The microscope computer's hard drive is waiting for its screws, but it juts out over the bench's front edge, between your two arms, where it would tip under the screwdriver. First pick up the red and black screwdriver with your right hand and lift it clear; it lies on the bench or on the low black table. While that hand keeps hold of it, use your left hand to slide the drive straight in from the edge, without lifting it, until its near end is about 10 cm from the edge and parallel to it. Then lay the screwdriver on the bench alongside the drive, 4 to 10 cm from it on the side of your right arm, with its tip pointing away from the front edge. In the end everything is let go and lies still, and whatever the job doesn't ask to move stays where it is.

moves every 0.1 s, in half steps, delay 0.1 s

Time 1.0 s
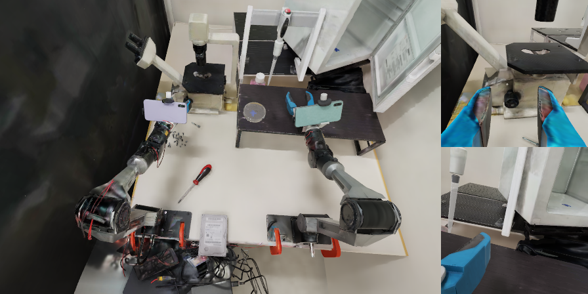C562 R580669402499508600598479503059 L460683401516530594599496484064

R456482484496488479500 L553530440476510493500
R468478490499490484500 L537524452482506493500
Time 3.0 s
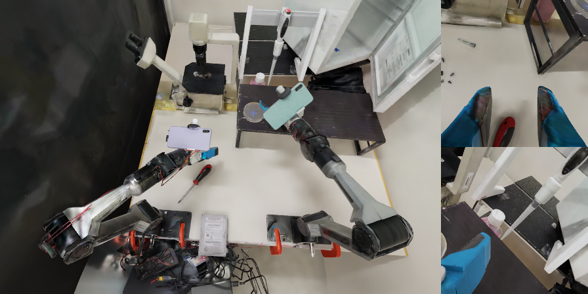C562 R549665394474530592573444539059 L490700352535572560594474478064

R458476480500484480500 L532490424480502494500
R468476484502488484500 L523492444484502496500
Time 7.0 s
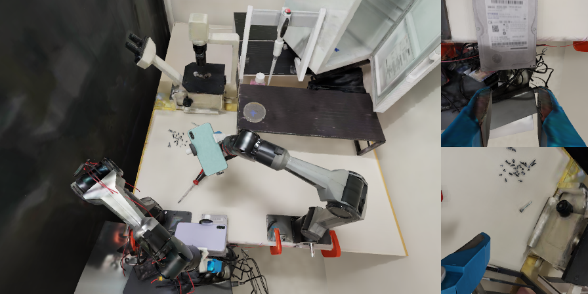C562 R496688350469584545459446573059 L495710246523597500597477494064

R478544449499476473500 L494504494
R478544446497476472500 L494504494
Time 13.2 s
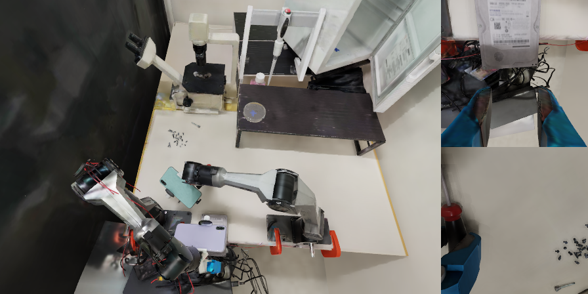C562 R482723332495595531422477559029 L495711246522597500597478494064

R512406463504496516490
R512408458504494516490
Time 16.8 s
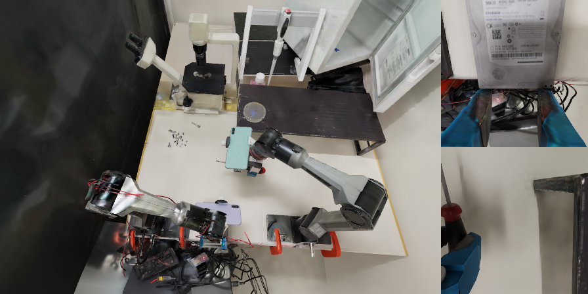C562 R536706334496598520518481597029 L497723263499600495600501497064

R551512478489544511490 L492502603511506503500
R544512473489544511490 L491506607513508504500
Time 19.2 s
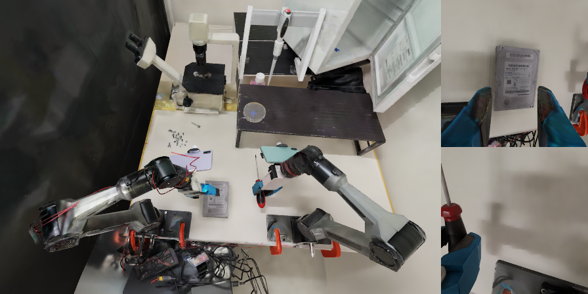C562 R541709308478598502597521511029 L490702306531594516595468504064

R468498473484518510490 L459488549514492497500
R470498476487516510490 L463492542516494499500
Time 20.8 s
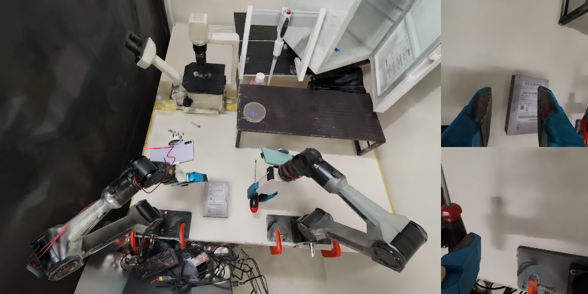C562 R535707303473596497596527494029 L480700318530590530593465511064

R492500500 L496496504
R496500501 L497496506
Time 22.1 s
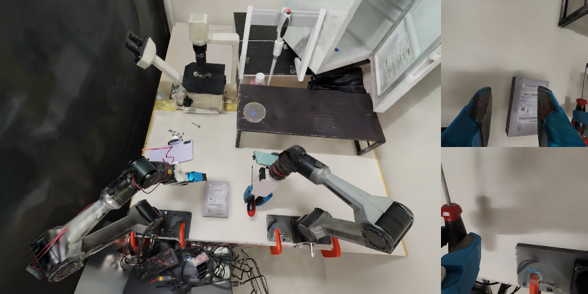C562 R533715301480597486598519492029 L479700319530590532593465510064

R500526506494498491490
R501524504494498491490
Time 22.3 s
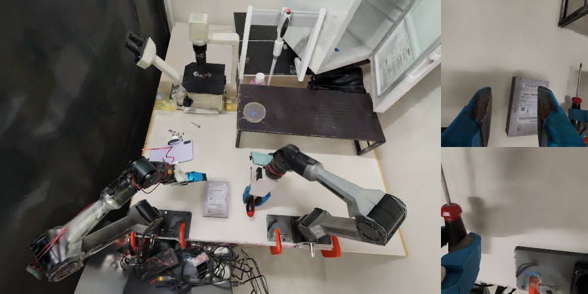C562 R533717301483597484598516492029 L479700319530590532593465510064

R503522503494498491490
R503520503496496493490
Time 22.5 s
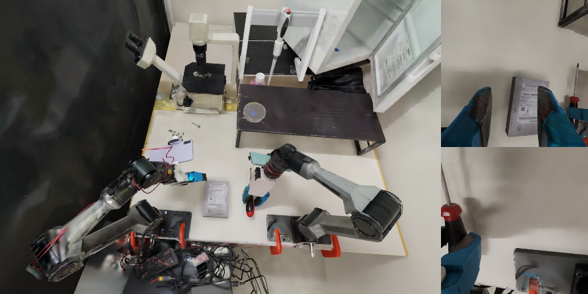C562 R533720301485597482599514492029 L479700319530590532593465510064

R503516503497496494490
R503516503499496493490
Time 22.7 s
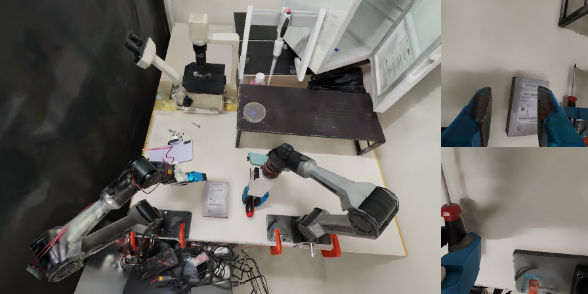C562 R533721301486597481599513492029 L479700319530590532593465510064

R503518503499496493490
R503518503497496494490
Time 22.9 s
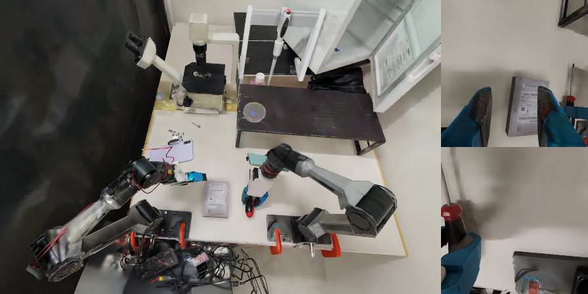C562 R533722301487597480599512492029 L479700319530590532593465510064

R504512504
R504506504
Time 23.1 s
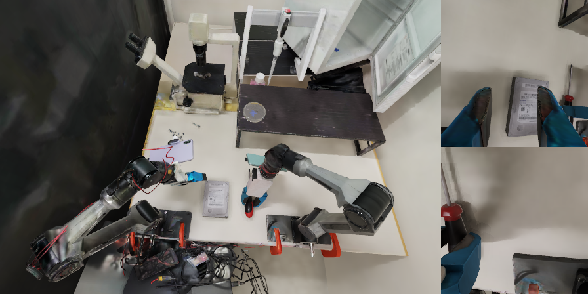C562 R533723301488597480599511492029 L479700319530590532593465510064

R504502501
R504502501
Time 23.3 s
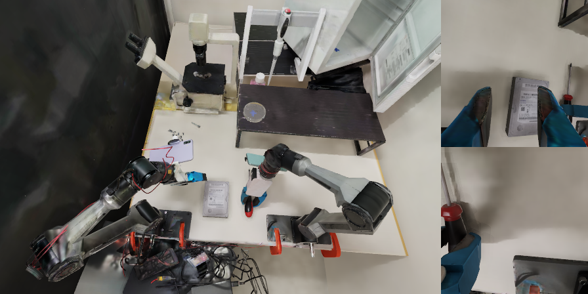C562 R532723301488597480599511492029 L479700319530590532593465510064

R504502501
R506502500
R506502500
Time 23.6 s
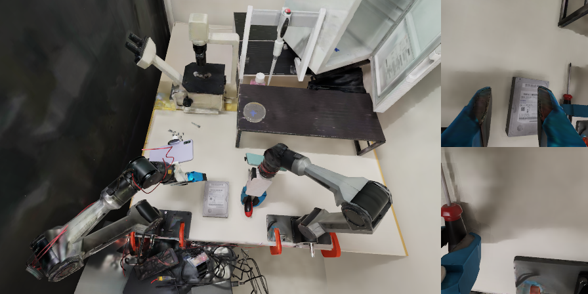C562 R532723302488597480599511493029 L479700319530590532593465510064

R504500499
R504500499
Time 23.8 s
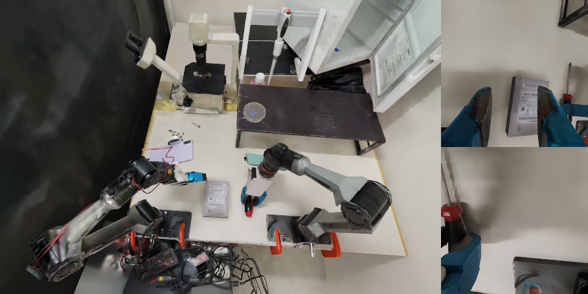C562 R532724302488597480599510493029 L479700319530590532593465510064

R503500497
R503500497
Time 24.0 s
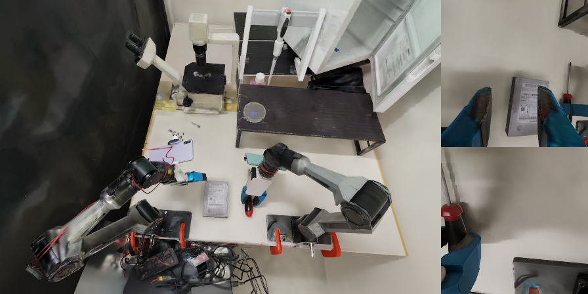C562 R533723302489597480599510494029 L479700319530590532593465510064

hold
hold
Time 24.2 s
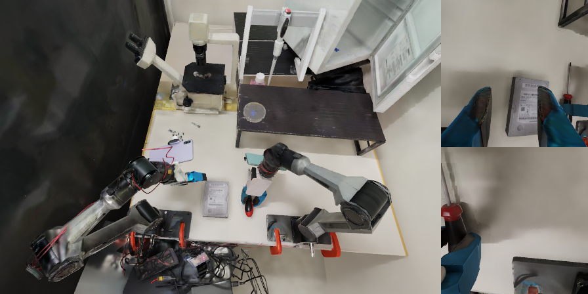C562 R533723302489597480599510494029 L479700319530590532593465510064

hold
hold
R500500500500502500529
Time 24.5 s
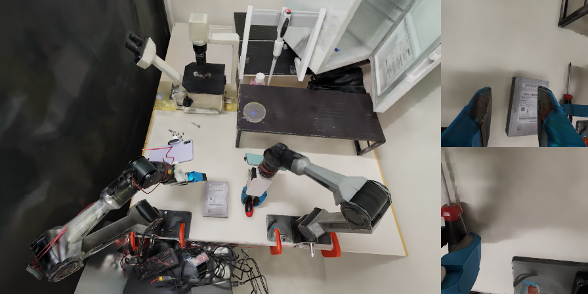C562 R533723302489597480599510494029 L479700319530590532593465510064

R501500499500502500529
R500500500500502500523
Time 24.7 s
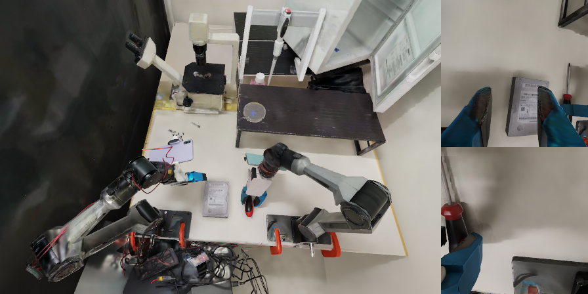C562 R533723302489597480599510494043 L479700319530590532593465510064

R500500500500500500505
hold
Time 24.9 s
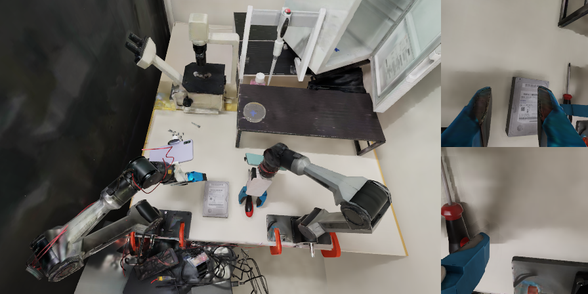C562 R533723302489597480599510494056 L479700319530590532593465510064

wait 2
R500478500501502501500
R500454500501502504500
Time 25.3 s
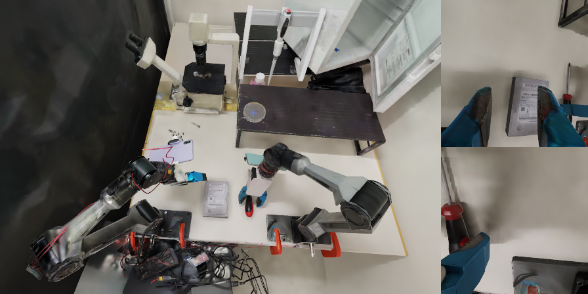C562 R533723301489597480599510494057 L479700319530590532593465510064

R501432501511502517500
R501422504521504530500
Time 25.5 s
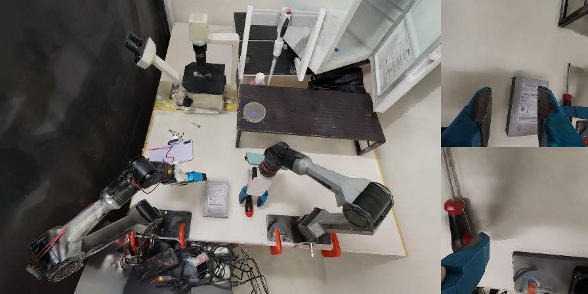C562 R533720301488597480599511494057 L479700319530590532593465510064

R501424501528504534500
R503432497529504536500
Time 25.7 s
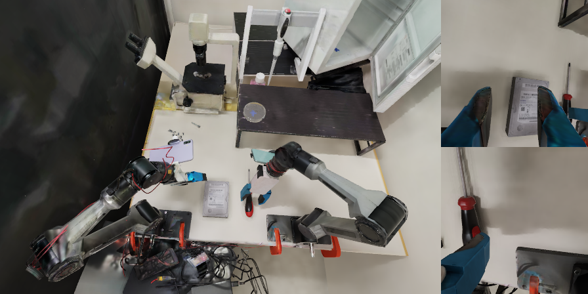C562 R533713303479597488598520493057 L479700319530590532593465510064

R503440494529504530500
R503446497529504527500
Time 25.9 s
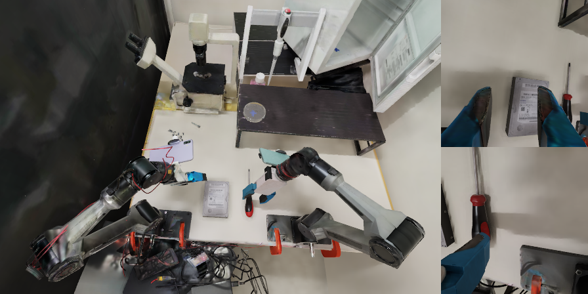C562 R534707303470595497595530494057 L479700319530590532593465510064

R500466497520504517500
R499484499510502510500
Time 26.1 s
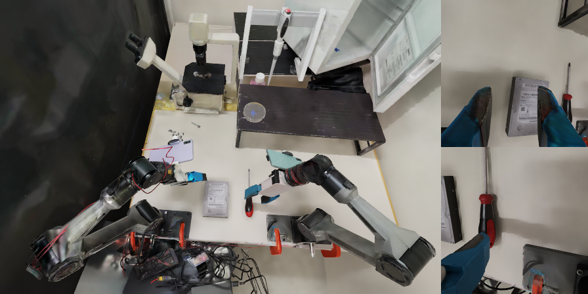C562 R534703302464593504593536496057 L479700319530590532593465510064

R497496500
R496498501
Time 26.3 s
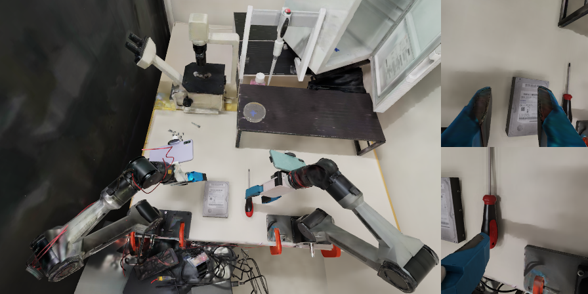C562 R535702302462592506592538497057 L479700319530590532593465510064

R494498500
R494498500
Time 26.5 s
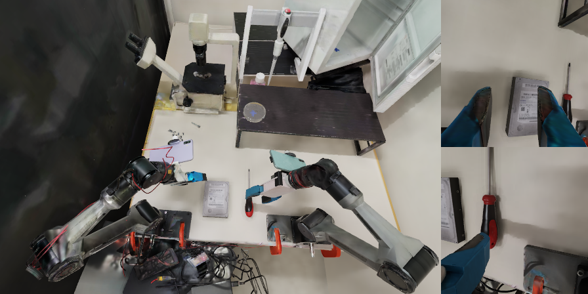C562 R535702302462592506592538497057 L479700319530590532593465510064

R496498501
R496498501
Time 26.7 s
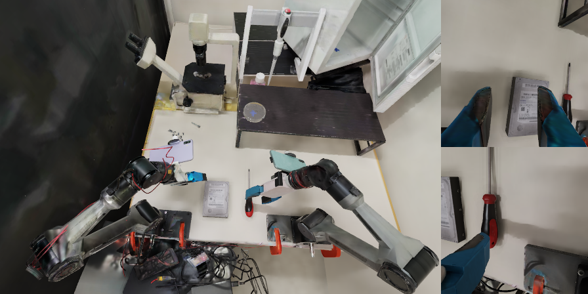C562 R535702301462592506592538497057 L479700319530590532593465510064

R496498504
R497498506
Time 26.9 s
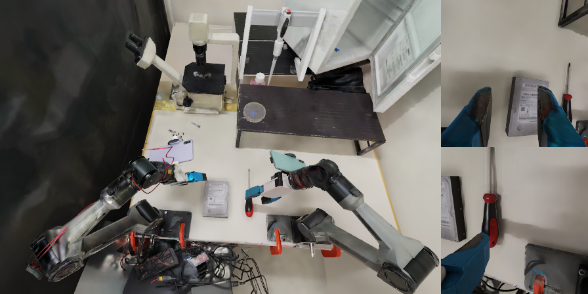C562 R534702301461592506592539497057 L479700319530590532593465510064

R499498504
hold
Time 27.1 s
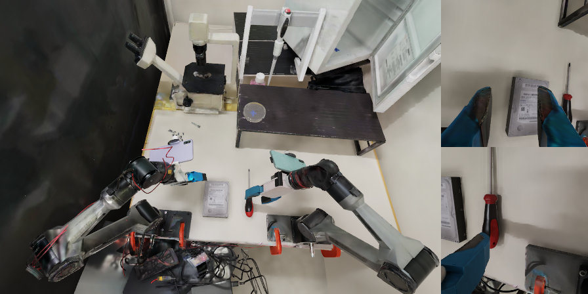C562 R534702302461592506592539497057 L479700319530590532593465510064

hold
hold
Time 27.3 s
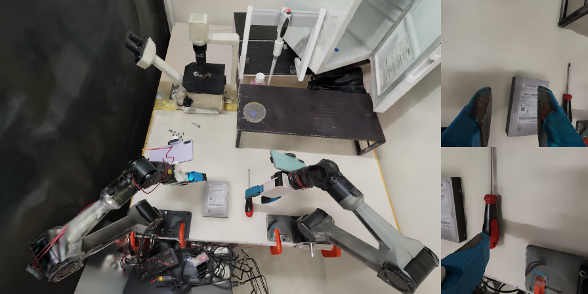C562 R534702302461592507592539497057 L479700319530590532593465510064

hold
hold
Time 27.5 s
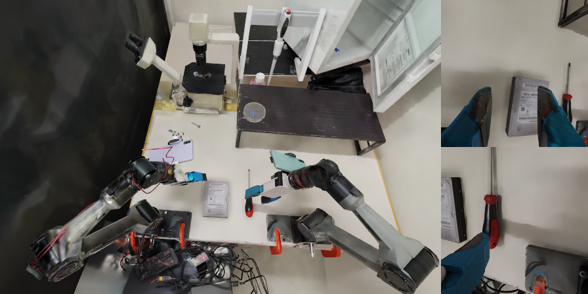C562 R534702302461592507592539497057 L479700319530590532593465510064

hold
hold
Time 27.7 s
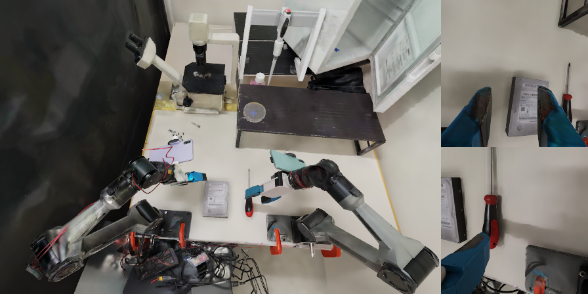C562 R534702302461592507592539497057 L479700319530590532593465510064

hold
hold
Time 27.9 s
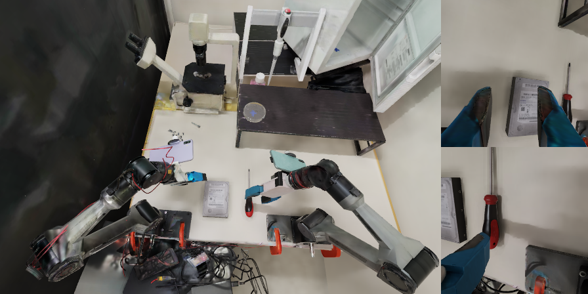C562 R534702302461592507592539497057 L479700319530590532593465510064

hold
hold
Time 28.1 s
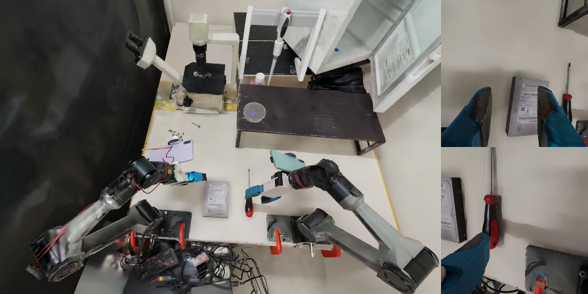C562 R534702302461592507592539497057 L479700319530590532593465510064

hold
hold
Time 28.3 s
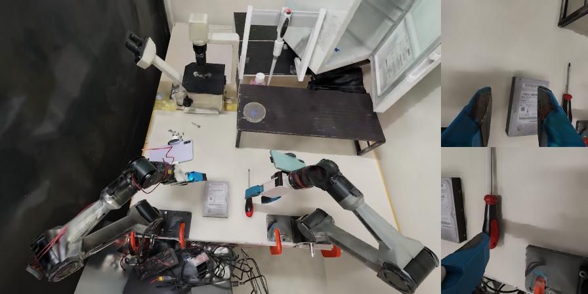C562 R534702302461592507592539497057 L479700319530590532593465510064

done
